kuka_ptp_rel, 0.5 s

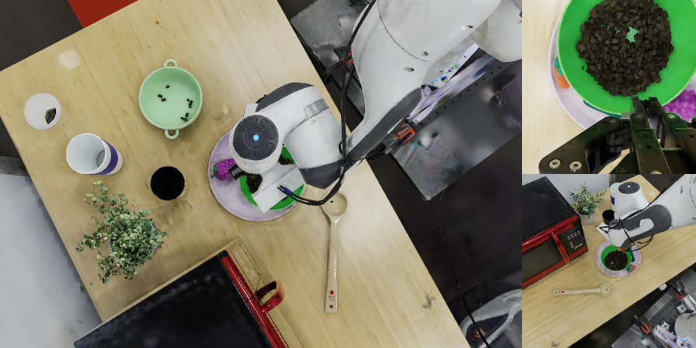R joints 8 4 -11 -142 2 147 85, 477 -28 125, 0 -1 -100, 100 -2 0, 11. Camera 534 69 1169, -4 -6 -100, -80 60 0

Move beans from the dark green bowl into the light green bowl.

PTP_REL {A1 -0.30, A2 0.05, A3 0.33, A4 0.14, A5 -0.05, A6 -0.09, A7 0.09}
GRIP(0.0)
